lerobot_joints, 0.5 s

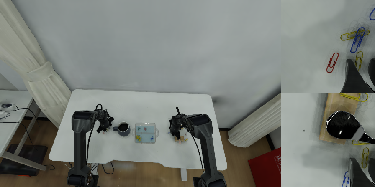R joints 17 140 -69 -2 26 89, 346 -198 17, -2 0 -100, -93 -35 2, 21. L joints -2 137 -70 3 28 -56, 363 288 14, -2 0 -100, 77 -64 -2, 24. Camera -84 10 1135, 57 3 -82, 4 -100 -1
{"right_j1.pos": 16.7, "right_j2.pos": 139.8, "right_j3.pos": -69.3, "right_j4.pos": -2.0, "right_j5.pos": 25.6, "right_j6.pos": 88.9, "right_grip.pos": 21, "left_j1.pos": -1.8, "left_j2.pos": 137.0, "left_j3.pos": -70.4, "left_j4.pos": 2.8, "left_j5.pos": 27.5, "left_j6.pos": -56.5, "left_grip.pos": 24}

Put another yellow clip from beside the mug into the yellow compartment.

{"right_j1.pos": 16.4, "right_j2.pos": 140.9, "right_j3.pos": -68.8, "right_j4.pos": -3.0, "right_j5.pos": 22.9, "right_j6.pos": 89.6, "right_grip.pos": 21, "left_j1.pos": -1.7, "left_j2.pos": 137.7, "left_j3.pos": -69.9, "left_j4.pos": 3.0, "left_j5.pos": 25.8, "left_j6.pos": -56.0, "left_grip.pos": 0}
